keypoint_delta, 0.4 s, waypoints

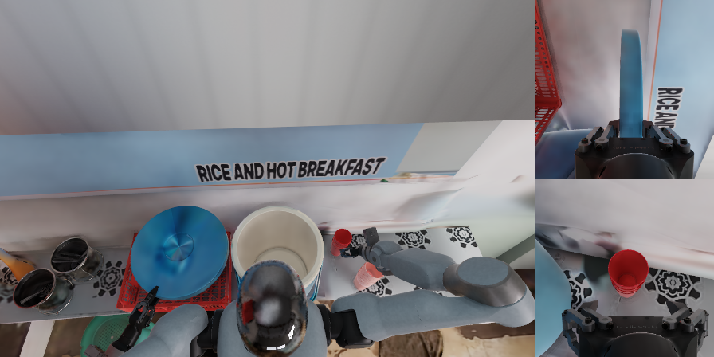R 341 1192 462, -10 89 44, 97 -1 24, 100. L -359 993 249, 38 -1 92, 0 -100 0, 32. Camera 1395, -1 83 56, 100 1 0

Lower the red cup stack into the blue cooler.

R492522515495501500504501502 L499502499502516500502484500
